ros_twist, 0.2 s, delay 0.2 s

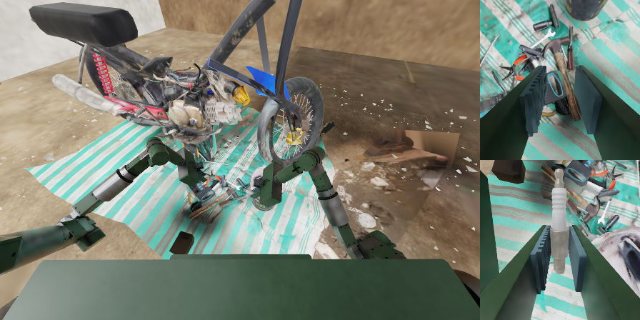R 472 -60 285, 10 48 -87, 98 -18 1, 17. L 571 177 263, 14 -40 -91, -95 -33 0, 26. Base. Camera 141 2 911, 64 0 -77, 0 -100 0

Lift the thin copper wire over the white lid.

right_twist: {linear: {x: 0.000, y: 0.000, z: 0.000}, angular: {x: 0.00, y: 0.00, z: 0.00}}
right_gripper: {position: 0.000}
left_twist: {linear: {x: 0.000, y: 0.000, z: 0.000}, angular: {x: 0.00, y: 0.00, z: 0.00}}
left_gripper: {position: 0.026}
cmd_vel: {linear: {x: 0.042, y: -0.018}, angular: {z: -0.06}}
